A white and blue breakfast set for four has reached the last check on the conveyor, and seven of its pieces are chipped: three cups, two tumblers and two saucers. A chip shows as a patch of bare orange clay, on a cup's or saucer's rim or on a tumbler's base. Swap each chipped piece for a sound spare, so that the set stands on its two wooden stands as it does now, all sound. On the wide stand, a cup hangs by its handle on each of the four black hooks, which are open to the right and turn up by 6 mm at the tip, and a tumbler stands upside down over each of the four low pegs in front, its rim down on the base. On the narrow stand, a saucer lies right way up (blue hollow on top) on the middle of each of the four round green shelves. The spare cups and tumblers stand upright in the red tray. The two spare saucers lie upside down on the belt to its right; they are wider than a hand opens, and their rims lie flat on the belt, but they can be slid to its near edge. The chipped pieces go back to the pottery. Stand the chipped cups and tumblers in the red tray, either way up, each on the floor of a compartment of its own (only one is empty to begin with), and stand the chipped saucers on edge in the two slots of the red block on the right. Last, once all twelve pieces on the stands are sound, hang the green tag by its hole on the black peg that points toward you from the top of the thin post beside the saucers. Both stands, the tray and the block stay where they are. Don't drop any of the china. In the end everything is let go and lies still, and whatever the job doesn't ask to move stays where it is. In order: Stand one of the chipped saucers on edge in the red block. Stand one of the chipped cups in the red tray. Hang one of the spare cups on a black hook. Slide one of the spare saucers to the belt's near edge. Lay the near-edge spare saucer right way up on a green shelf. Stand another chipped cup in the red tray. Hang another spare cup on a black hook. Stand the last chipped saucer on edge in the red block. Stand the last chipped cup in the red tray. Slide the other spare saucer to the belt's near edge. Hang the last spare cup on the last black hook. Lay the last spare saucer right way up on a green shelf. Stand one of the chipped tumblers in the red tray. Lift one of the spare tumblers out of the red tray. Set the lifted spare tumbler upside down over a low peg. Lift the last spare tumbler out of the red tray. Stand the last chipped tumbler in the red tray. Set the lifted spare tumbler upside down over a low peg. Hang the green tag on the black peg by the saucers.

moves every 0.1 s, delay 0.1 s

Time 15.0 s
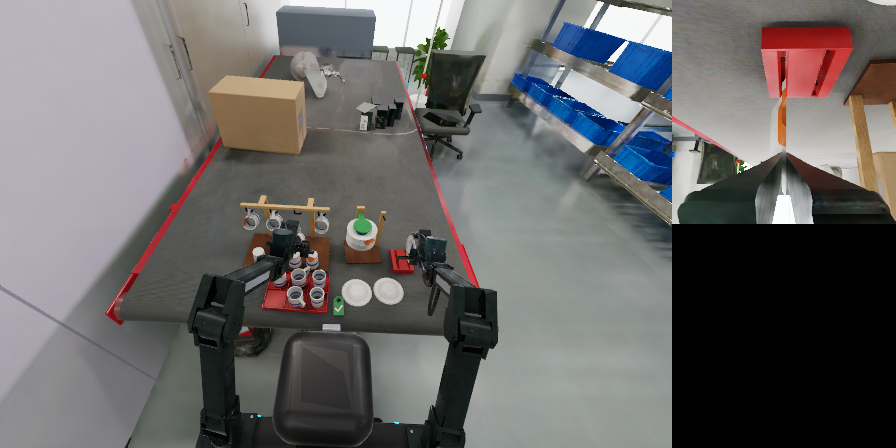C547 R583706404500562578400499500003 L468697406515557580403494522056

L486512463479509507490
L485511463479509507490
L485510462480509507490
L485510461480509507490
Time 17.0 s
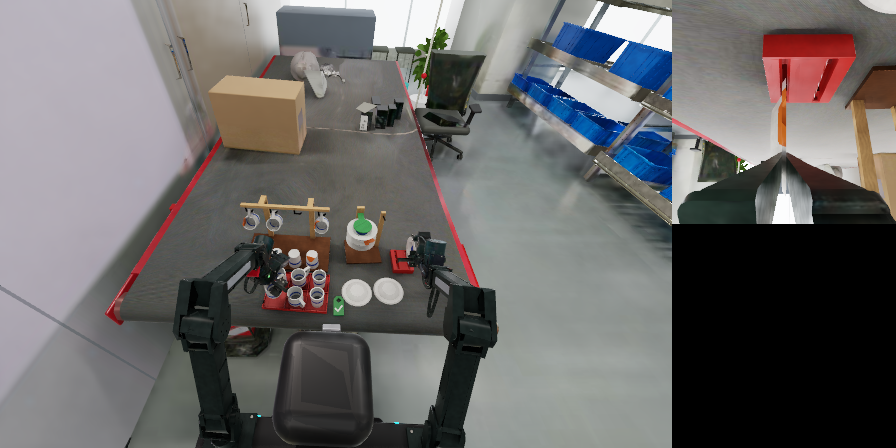C547 R583709404501561579400500500003 L451715369509598516416499555056

R499510498 L499509493
R499510498 L498510493
R499508499 L498507493
R499507499 L499504493
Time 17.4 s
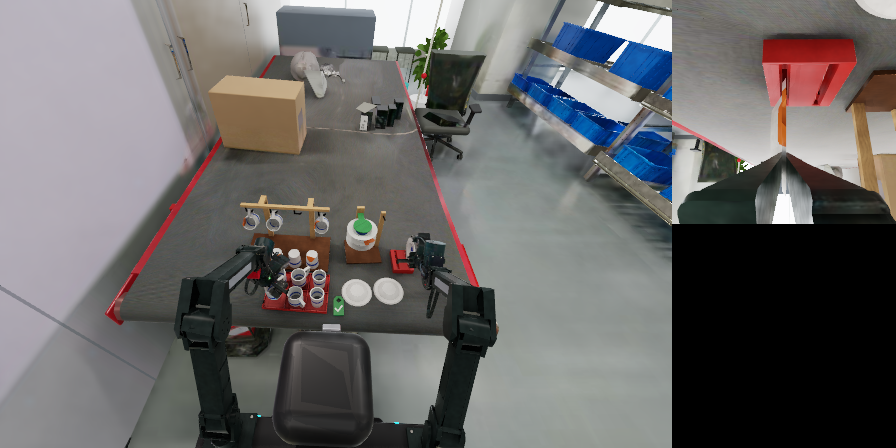C547 R583710404501561579400500500003 L451718369509598516416499555056

R499505499 L499502493
R499505499 L499502493
R499506499 L498502493
R499504499 L498502493
R499502499 L499502493
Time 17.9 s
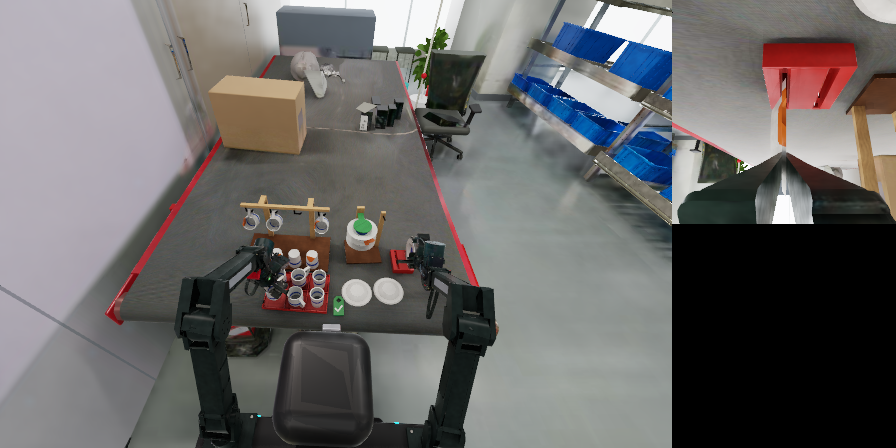C547 R583711404501562579400500500003 L450718368509598515416499555056

L500501495
L500500497
hold
hold
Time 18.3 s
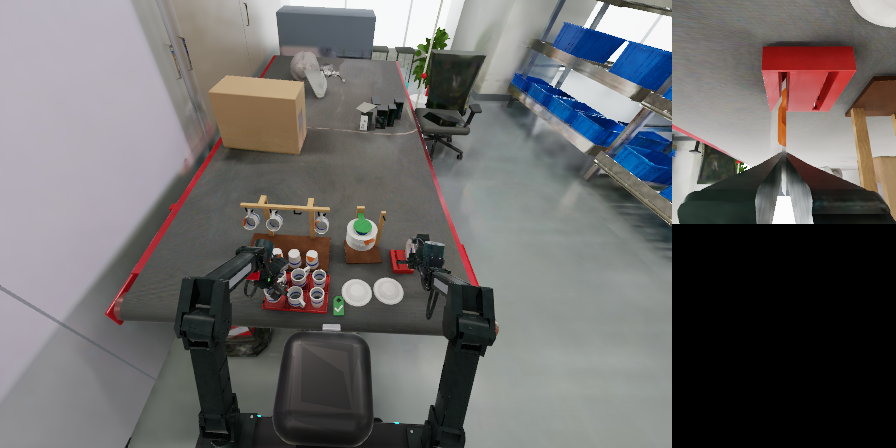C547 R583712404500562579400500500003 L450719367509599513416500555056

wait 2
L501505501
L501510501
L500514502500499500490
L500517502
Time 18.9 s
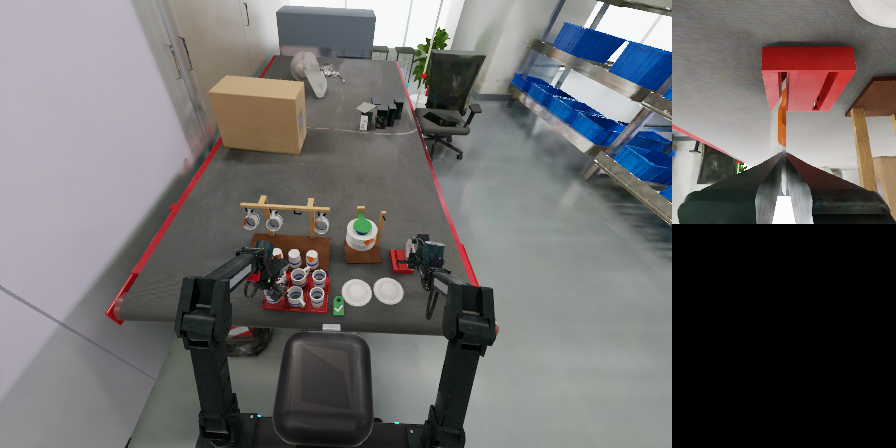C547 R583712404500562579400500500003 L450721367509599513416500555056

L500516502
L500514502499499500490
L500509502
L500505502
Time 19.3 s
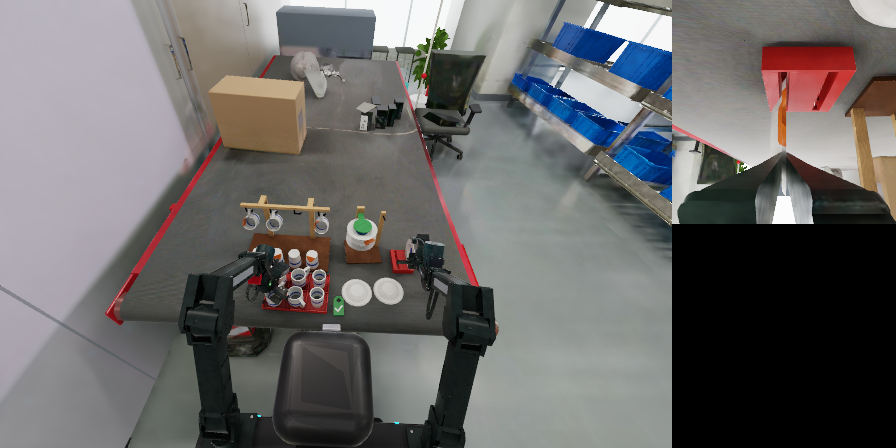C547 R583712404500562579400500500003 L450726366509599511416501555056

R500500500500500500520 L500501503501499500514
R500500500500500500520 L500501503501499500513
R500500500500500500514 L500501503500499500510
L500501502
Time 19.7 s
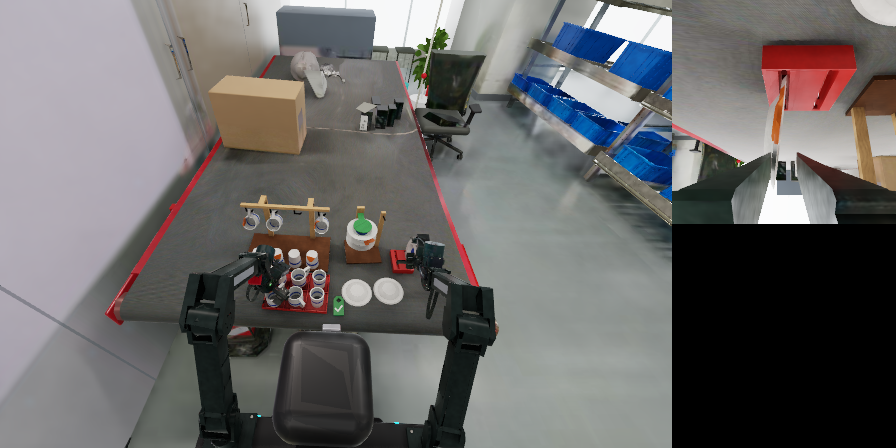C547 R583711404501562579400500500022 L450726367509599512416501555068

hold
hold
hold
R500495493 L499492498
R500490487 L498482498
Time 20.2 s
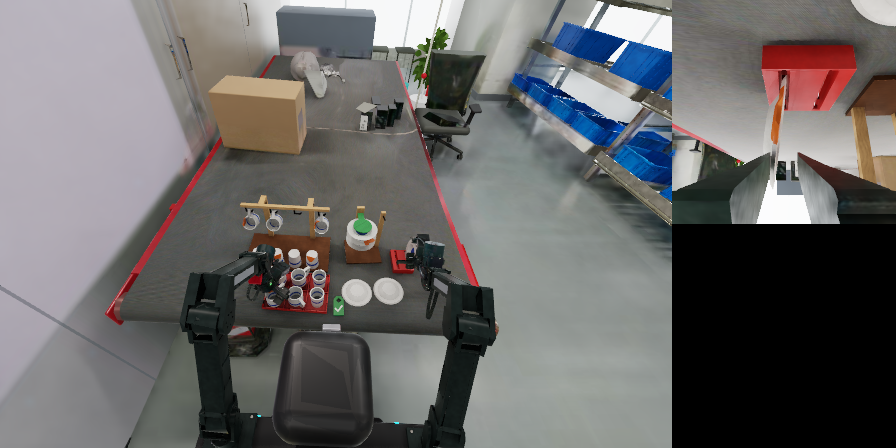C547 R583711403501562578400500500022 L450726367509599511416501554068

R497488484499499500508 L500474499501501500500
R494491483498499500508 L503470502501502501500
R483507485494499500505 L513477511499506502500
R473519488491499500500 L522483519498510502500
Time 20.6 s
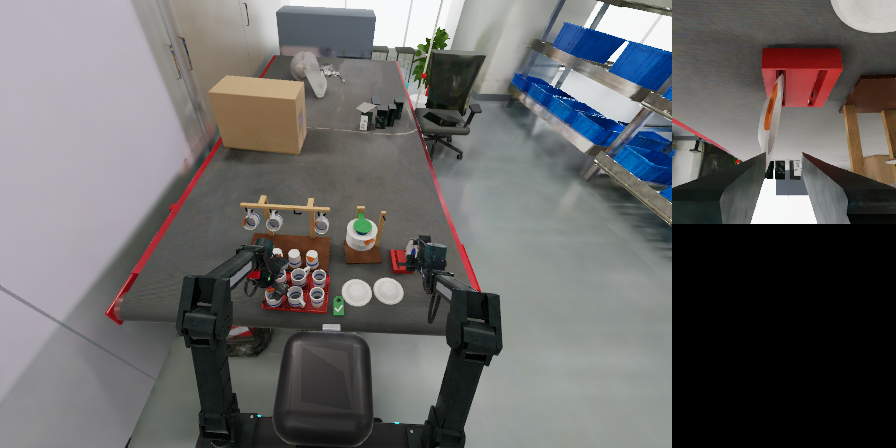C547 R581708397500563577400501499029 L451716369508599512417500555068

R475521491490499500500 L521492517497510502500
R476523491490499501500 L520496515497508502500
R476523492489500500500 L522497518497507503500
R472522493490500500500 L524497520498507503500
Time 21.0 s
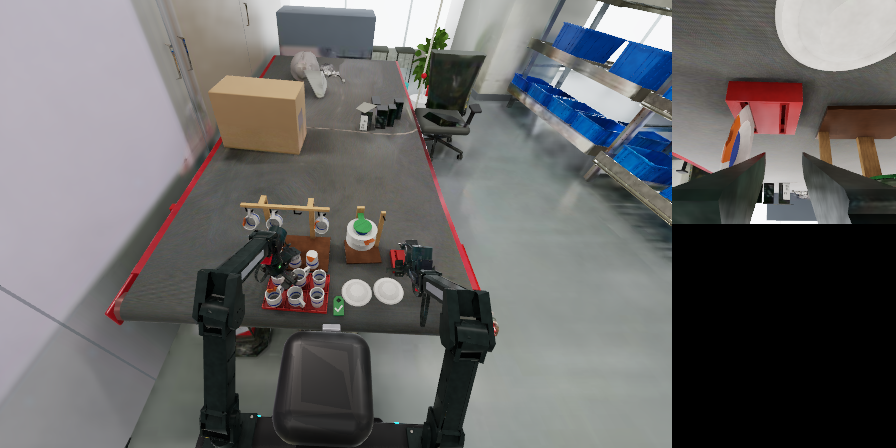C547 R570716394498573569400501497030 L460714378508599509423500564068

R478517494492500500500 L518499513498506502500
R485516495494501501500 L512501509498504502500
R491515497495501500500 L510502509498504502500
R490515497495501500500 L509503509498503501500
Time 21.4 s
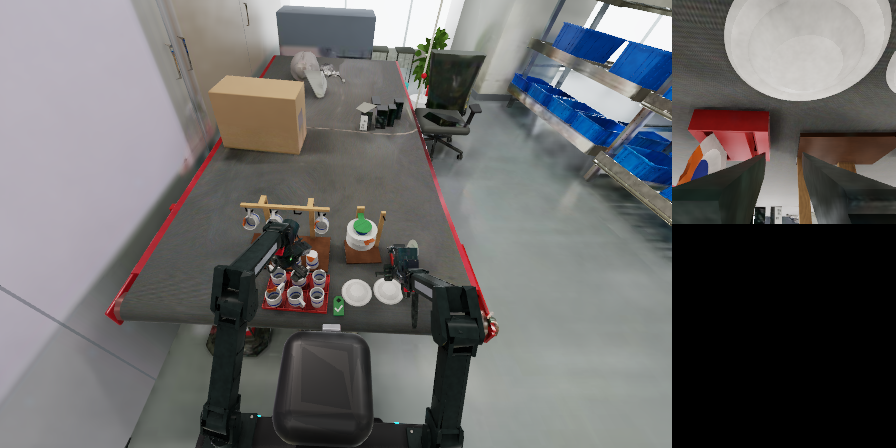C547 R562722392497578562400501495030 L467714383507600507427500568068

R490512497496500500500 L509503506499503501500
R493509498497501500500 L507502504
R496507499 L505501503
R499507499 L502504502
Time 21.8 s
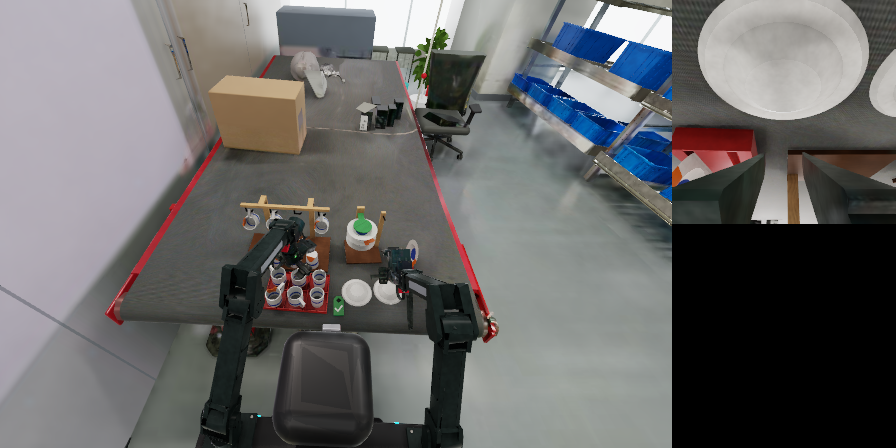C547 R559726391497580559400500494030 L470714386507600506428500570068

R501507500 L501507501
R501509500499501500500 L501508501499501501500
R500510499 L501509502
R500509499 L501508502
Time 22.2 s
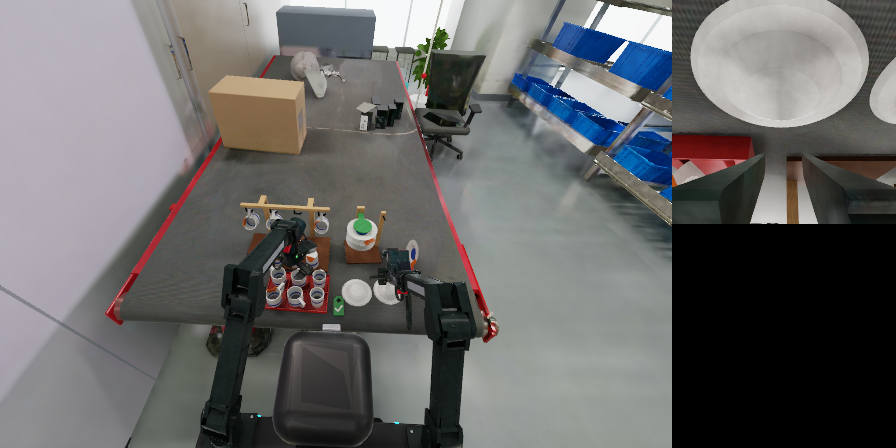C547 R559728391497581559400500495030 L470717386506600505428501570068

R500505500 L501504502
R501503500 L501502501
R501502500
R501502500
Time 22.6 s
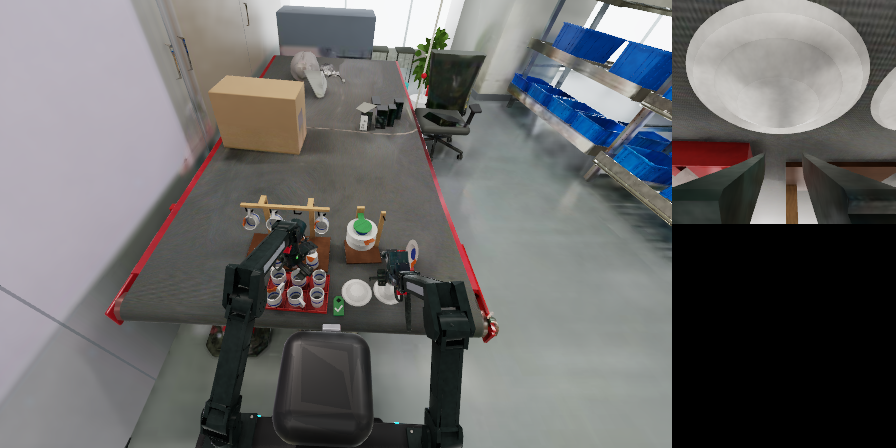C547 R558729391497581559400500495030 L470717386506600505428501570068

hold
hold
hold
hold
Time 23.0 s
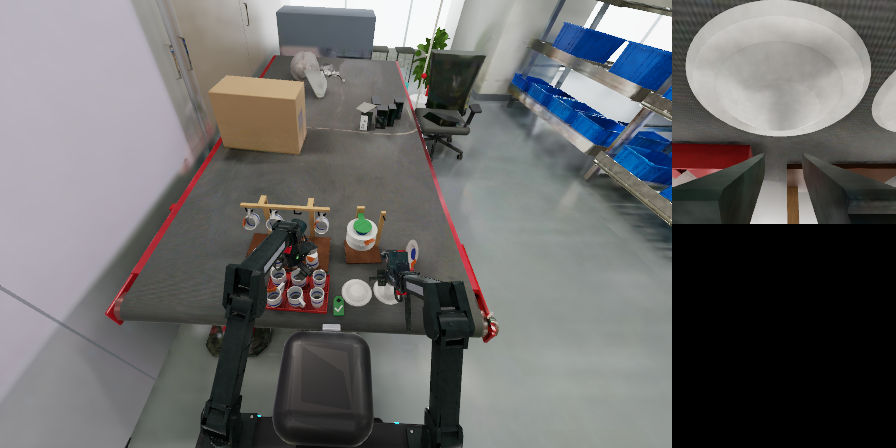C547 R558730391498581558400500495030 L470717386506600505429501570068

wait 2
L500506501
L501513501
L501517501
L502517502
L502515503
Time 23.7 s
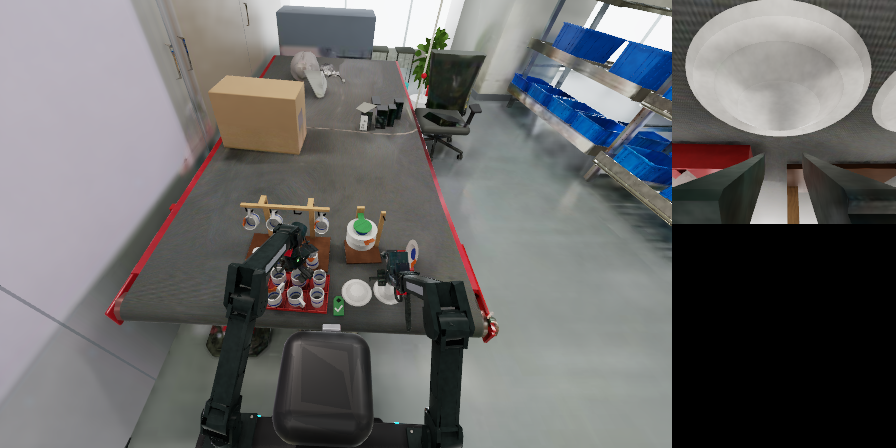C547 R558730391498581559400500495030 L470722386506600505429501570068

L502514502
R501507499 L501509501
R501514499 L500503501
R501516498 L500500501501500500472
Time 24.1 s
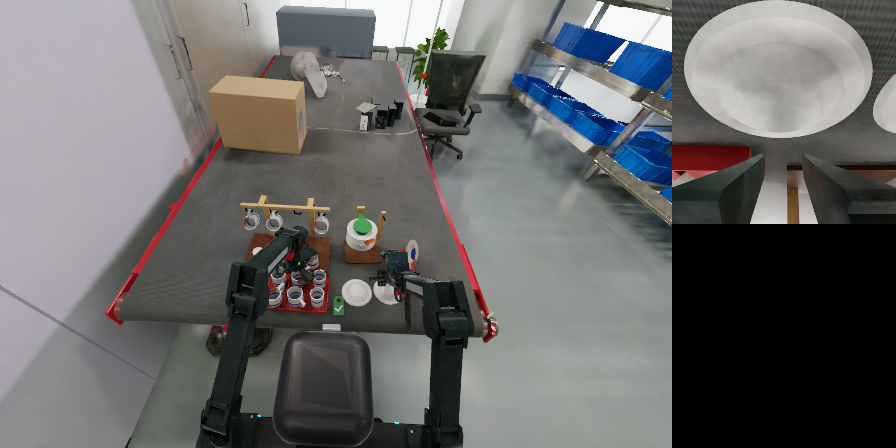C547 R558732391498581558400500495030 L471727386506600505429501570068

R501516495 L500500501501500500472
R502508486 L500499501500500500484
R502503477 L500499501500500500485
R502503466 L500499500500500500485
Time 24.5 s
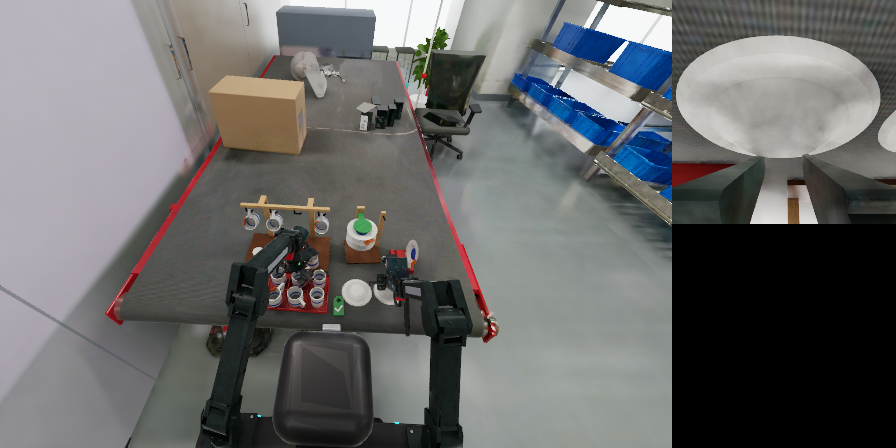C547 R559734388498580560400500495030 L471727387506600505429500570056

R502504461 L500499500500500500485
R502505459 L500492500
R501506458497500500500 L500484500
R501506460497500501500 L500474500502500500490
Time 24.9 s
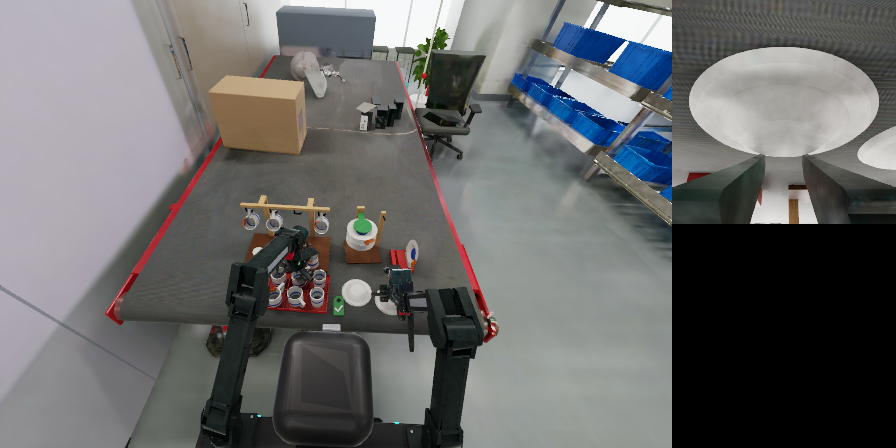C547 R560734377498579561400501496030 L471726387506600505429500570056

R501507464496499500500 L500470500
R500507472496499500500 L500473501503500499490
R500508479496499500500 L500478500
R499508483496499500500 L500481499502500499490
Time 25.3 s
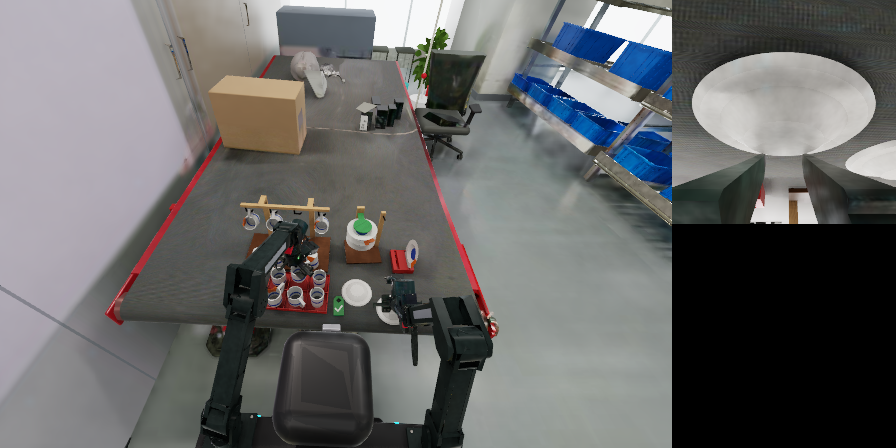C547 R560733368498579561400500496030 L471717387506600507429499571056

R499508484496499500500 L500482499
R499508485496499500500 L500483500
R499508486495499500500 L501486500
R499508487495499500500 L501489500502500499490
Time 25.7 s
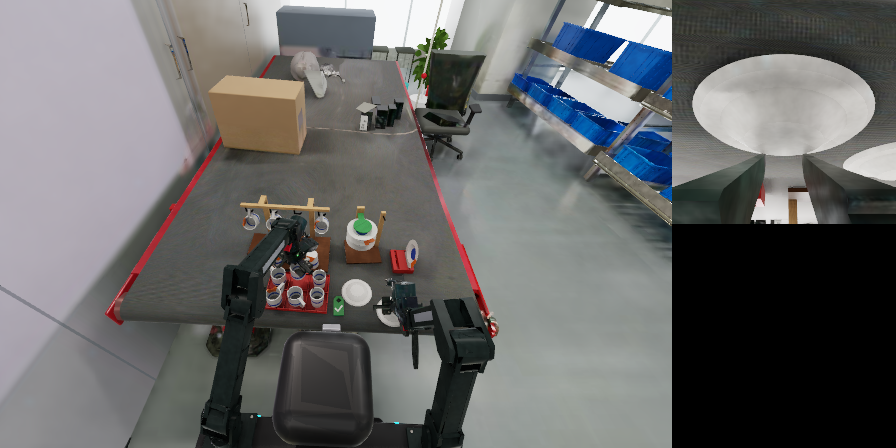C547 R560733366498578562400500496030 L471713387506599508429498570056

R499508488495499500500 L501490500
R499508488496499500500 L501489501
R499508488496499500500 L501488501
R499508489495499500500 L501488501
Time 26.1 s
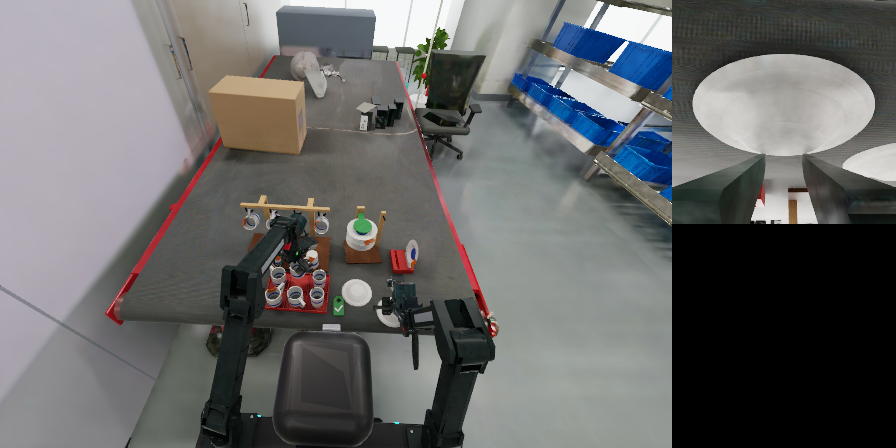C547 R560733366498578562400500496030 L471710387506599510429498570056

R499508490495500500500 L501491500
R500507491496500500500 L501494500
R500507491496500500500 L501496500
R500507492496500500500 L501496500
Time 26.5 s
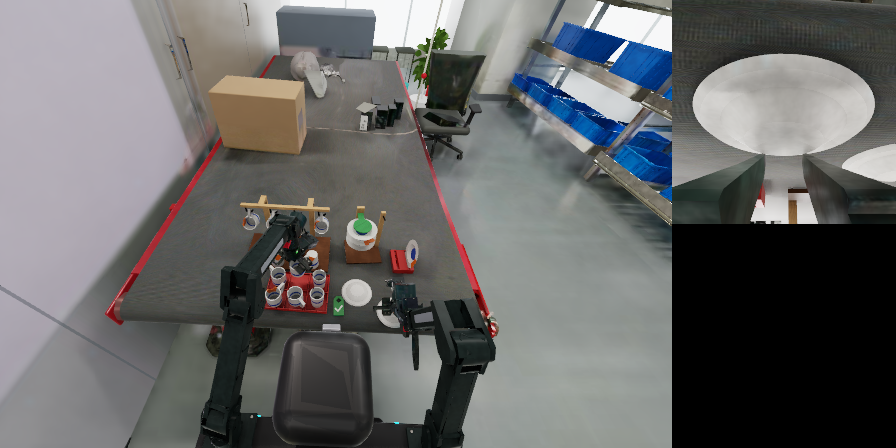C547 R560733365498579562400500496030 L471709387506599510429498570056

R500507493496500500500 L501496500
R500507493497500500500 L501496500
R500507492497500500500 L501496500
R500506493497500500500 L501497500
R500506493496500500500
R500507493496500500500
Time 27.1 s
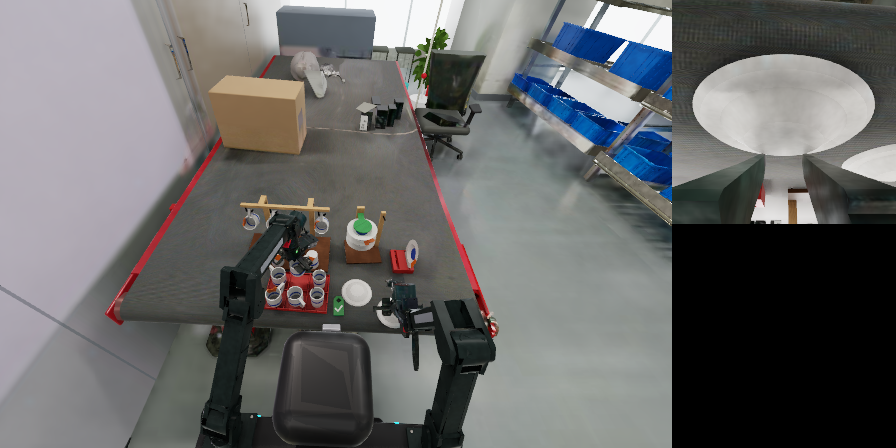C547 R560733365498579562400500496030 L471708387507599510429498570056

R500507493496500500500
R500507493496500500500
R500507493497500500500
R500506493497500500500
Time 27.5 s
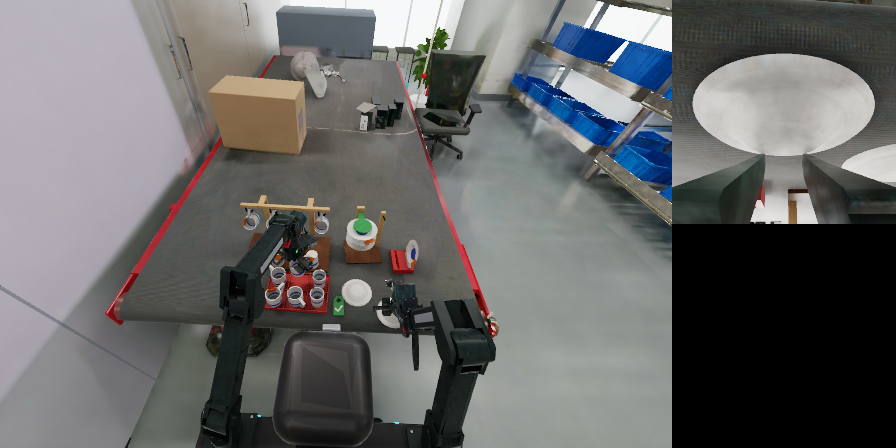C547 R560733365498579562400500496030 L471708387507599510429498570056

R500506493497500500500
R500507493496500500500
R500507493496500500500
R500501495496500500500
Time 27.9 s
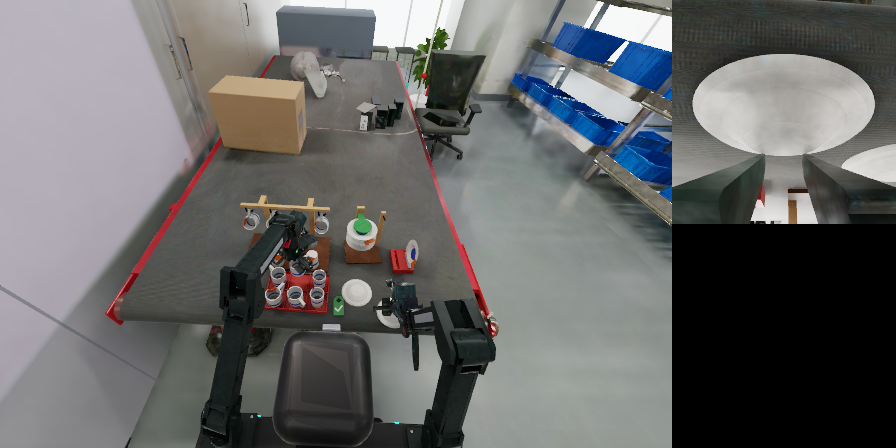C547 R560733365498579562400500496030 L471708387507599510429498570056

R499496498497500500500
R499488499
R500480502
R500479504503496499500
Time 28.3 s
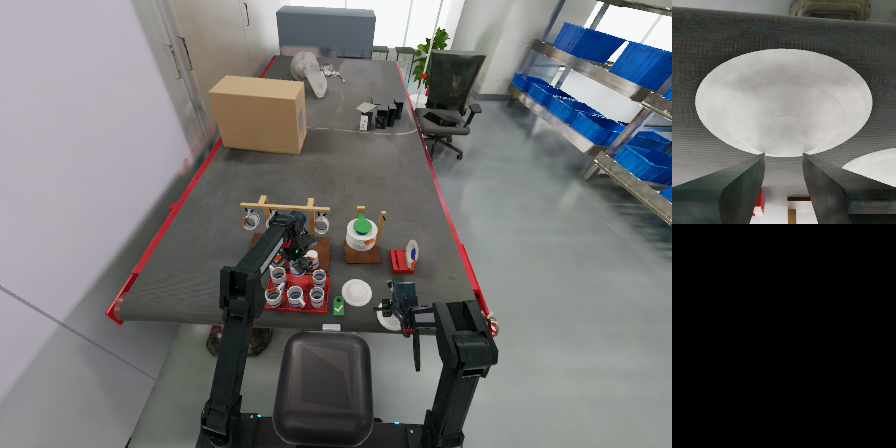C547 R560732361498584555400501496030 L471708387507599510429498570056

R501480509508493497500
R502483509511489494500
R504484508513485492500
R504482509515483491500
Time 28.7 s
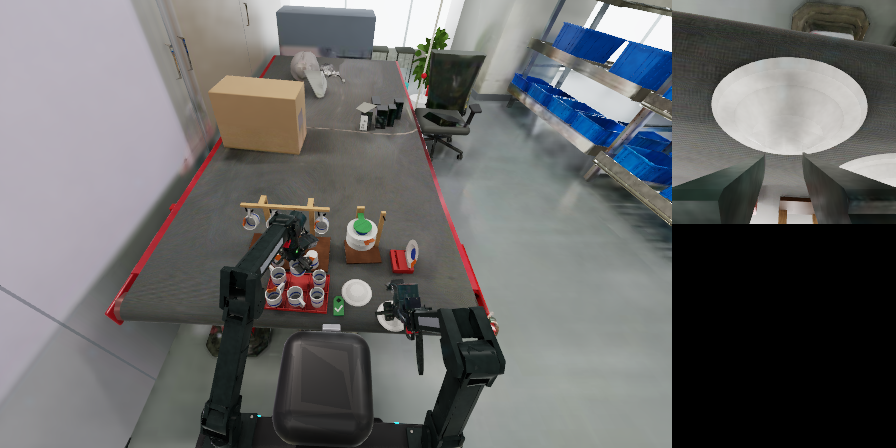C547 R561731358496583556402507484030 L471708387507599510429498570056

R504482509516481490500
R503481509517481490500
R503481509517481489500
R503480509517481489500 L500499503504499498490
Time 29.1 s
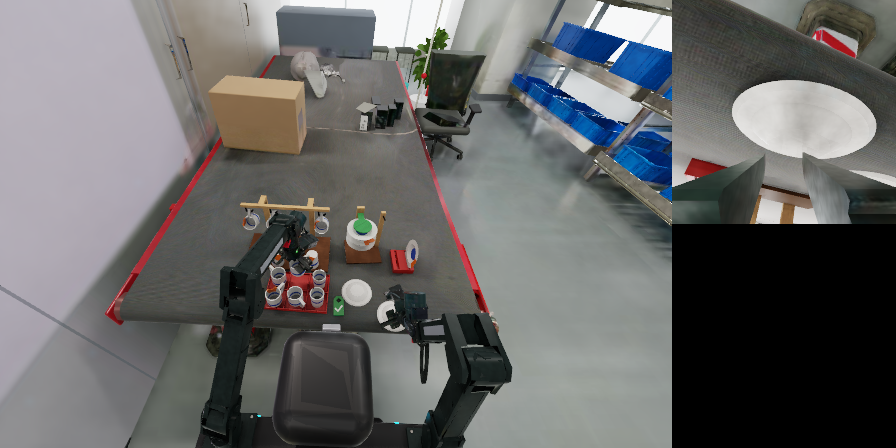C547 R563730356492577563409521463030 L471708387507599510429498570056

R503480508517480489500 L500498506507497496490
R504480508516480489500 L500496512512495493490
R503480508516480489500 L501495517516494491490
R503480507517480489500 L501494520519494490490
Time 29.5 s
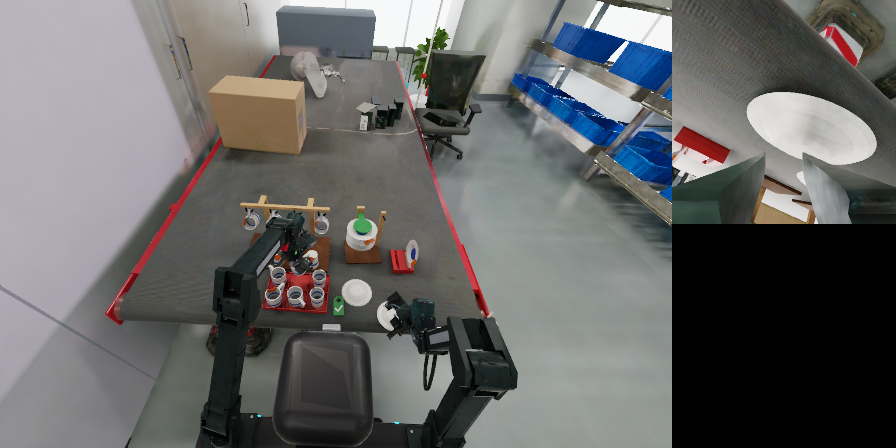C547 R565728353486572568424537446030 L471707388513597521426495567056

R503481506517480490500 L503492522521493489490
R503481506516480489500 L503491522521493488490
R503482505516480489500 L503490523521493488490
R503484504516480489500 L503489523521493488490
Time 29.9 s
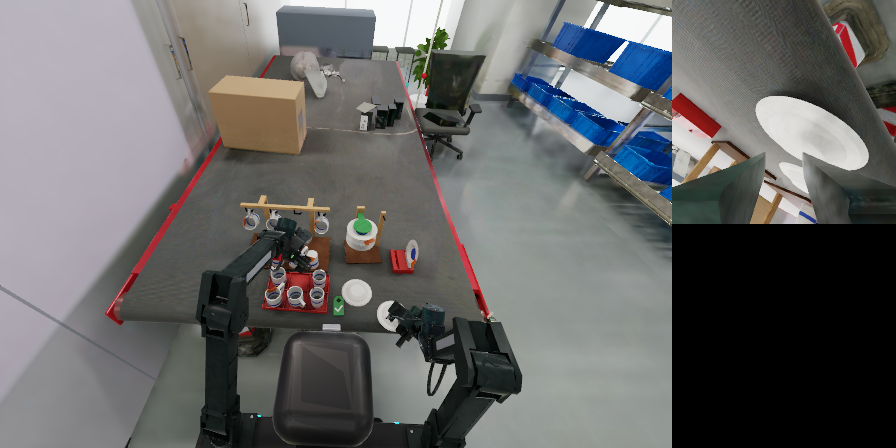C547 R566727351478566571444551435030 L472705394523586544420491560056

R503485504516480489500 L502488523521493488490
R503486503516480488500 L502488522522493488490
R503487502516480488500 L501487522522493488490
R504488502516479488500 L501487522522493488490
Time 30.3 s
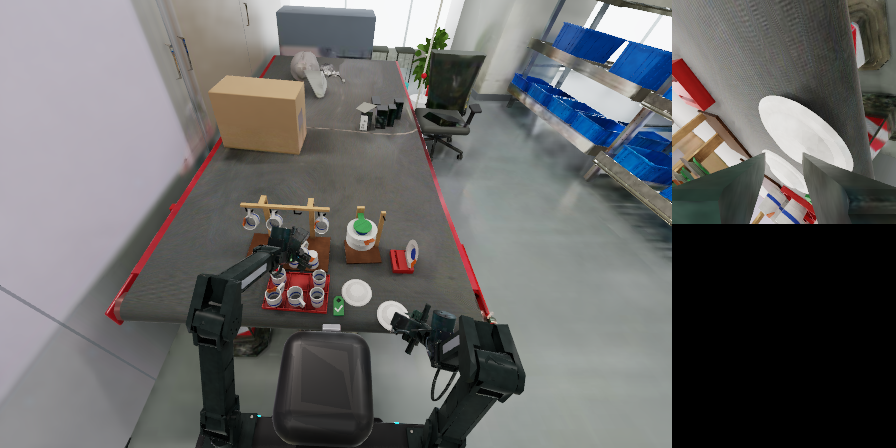C547 R567727349470562572464563431030 L473704399529572563415490552056

R504488502515479488500 L501486521522493488490
R504489502515479488500 L501485521522493488490
R503490501515480488500 L502485520522493488490
R504491500515480488500 L501488519521493488490
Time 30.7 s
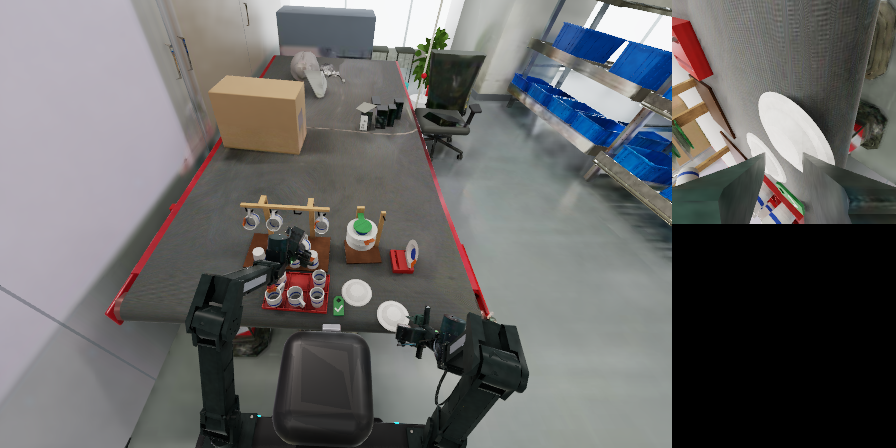C547 R569727346460559570493574434030 L474700406533547582409491542056

R504491500515480488500 L500489518521492488490
R504491500514480488500 L499488517521492488490
R504492499514479488500 L499488516521492488490
R505493498514479488500 L498488515520492489490
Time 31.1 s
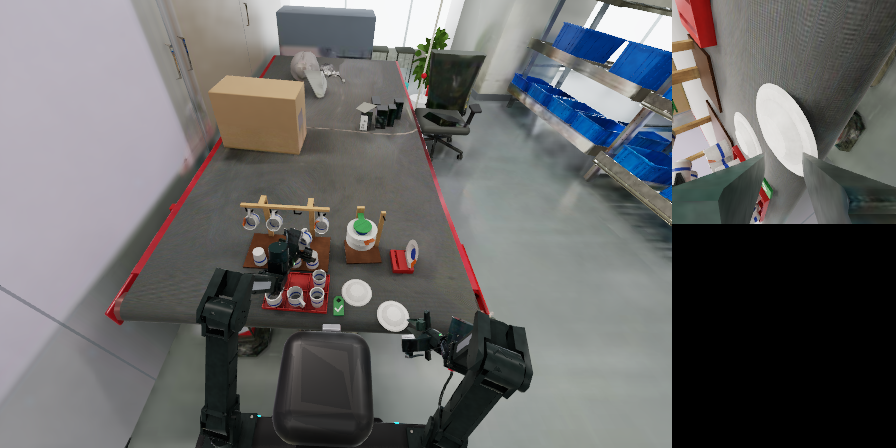C547 R570727343451557566518581444030 L475697412531521593406496533056

R505494497514480488500 L498489514520492489490
R505498496515482492500 L498488517517493490490
R506502495516484495500 L497489519514495492490
R506507495516491503500 L496492524509496495490
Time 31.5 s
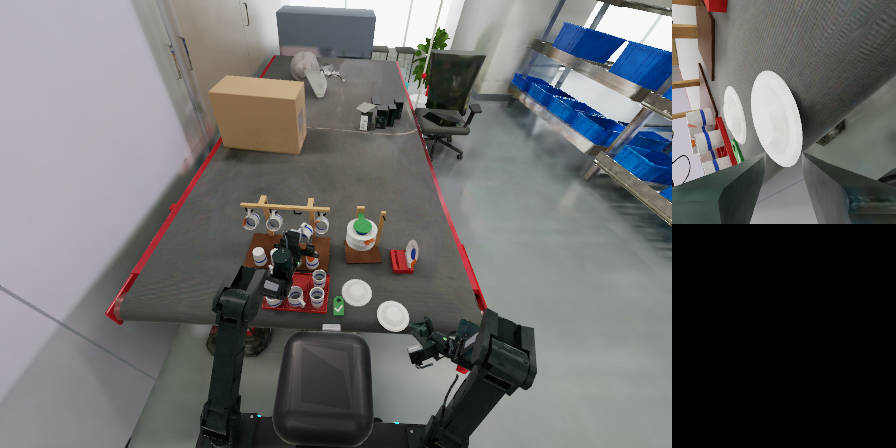C547 R572729339443554562536584459030 L476694419526499597404501526056

R506507498515497508500 L495498525504497497490
R506505501514500509500 L494501523501497499490
R505501505513500507500 L495505519
R504499506511500506500 L496507516
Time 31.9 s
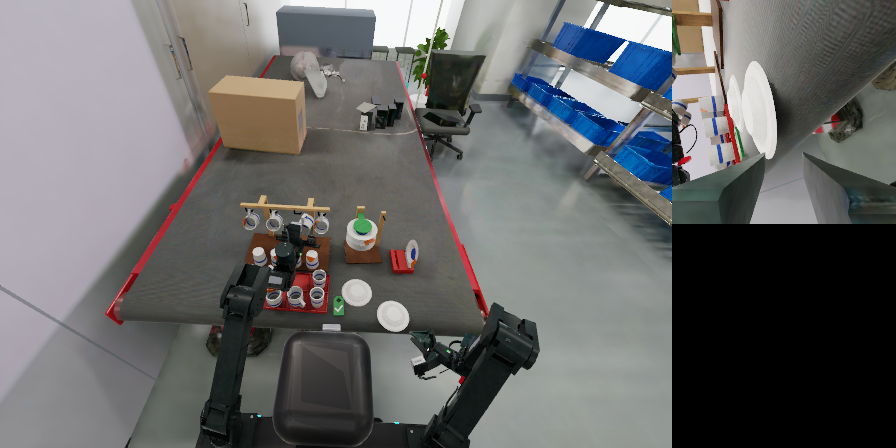C547 R573735337436540566526592469030 L476692427525495597403502525056

R503497506509501504500 L496507513
R504496506508501503500 L497506510
R504495505506500502500 L496506507
R502495507506500502500 L496506506
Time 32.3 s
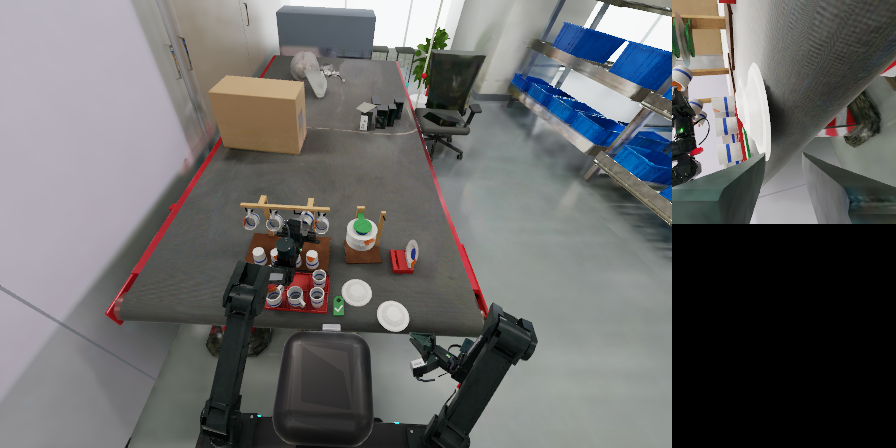C547 R573736337435533569521594474030 L476692431524495597403502524056

R499495508506500502500 L497505507
R498494509507499501500 L497505508
R498493510507499501500 L497505508
R499493508505499501500 L497505505
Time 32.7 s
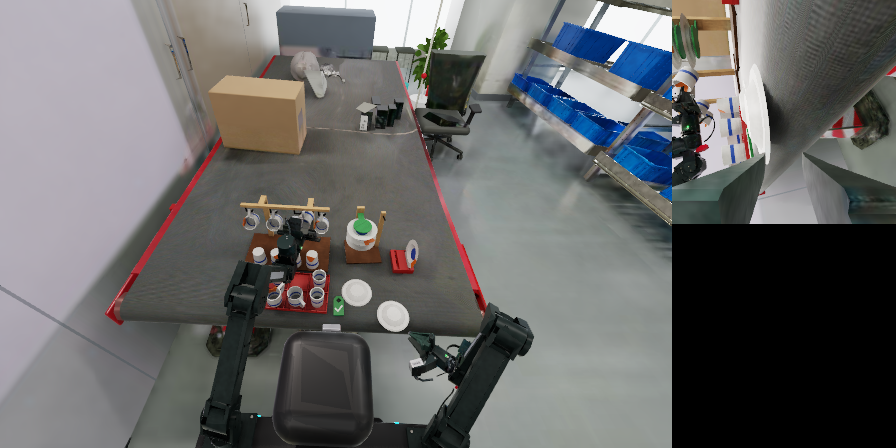C547 R572737338435530570518595476030 L476693434524496597403502524056

R501492506504499500500 L497504502
R501493504504499500500 L496503501
R501493504504499500500 L496503501
R501493504504499499500 L497503501
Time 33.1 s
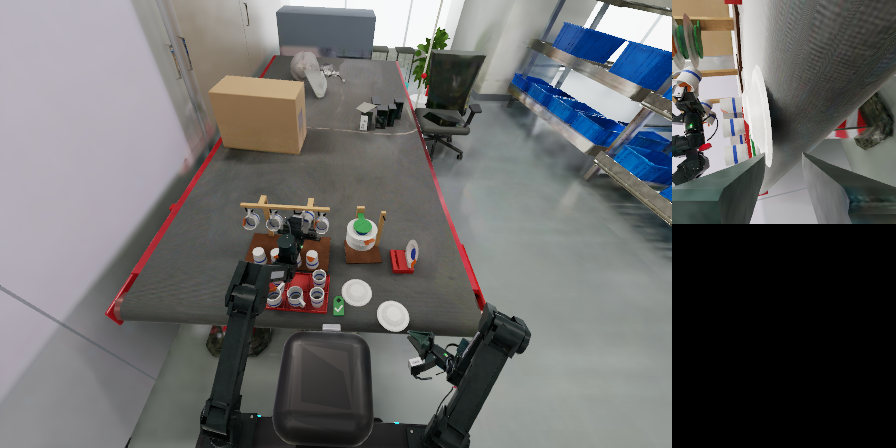C547 R571737339434528570517596477030 L476693435524496597403502524056

R501493504504499499500 L498502500
R501495503 L498501500
R501497502
hold
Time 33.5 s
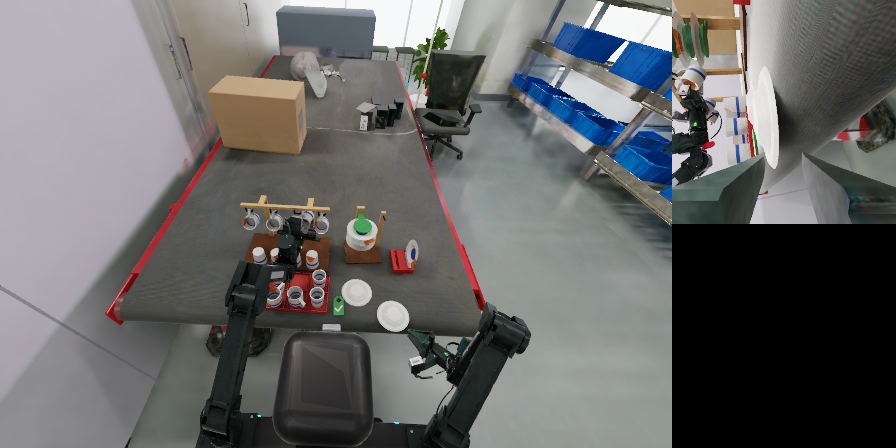C547 R572735340434527570518596480030 L476693435524495597403502524056

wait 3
L497501500
L494501501500499500490
L495501501
L494501501
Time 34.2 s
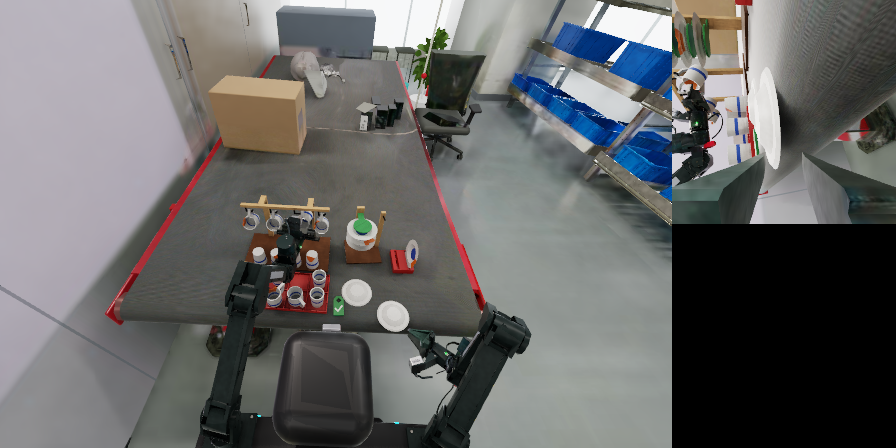C547 R572735340434526570518596481030 L474694435523495597403502523056

L494501501
L496500501
L496500501500499500490
L495500501
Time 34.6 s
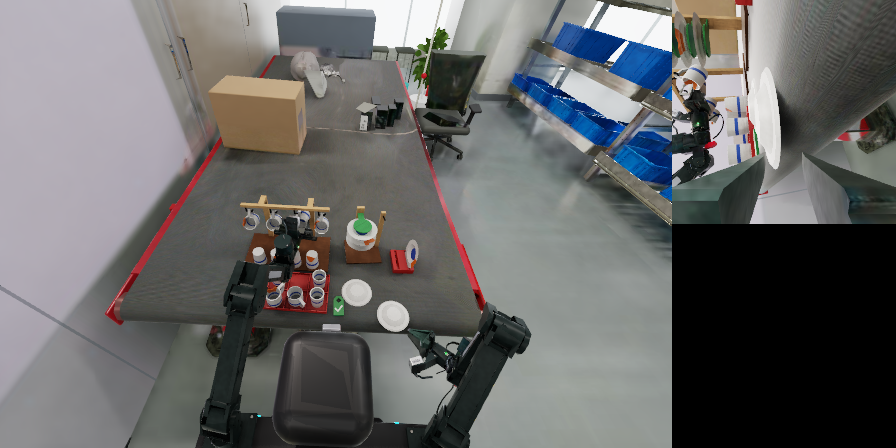C547 R572735340434526570518596481030 L472694436521495598402502521056

L497500500
L496500501
L494500501500499500490
L496500501
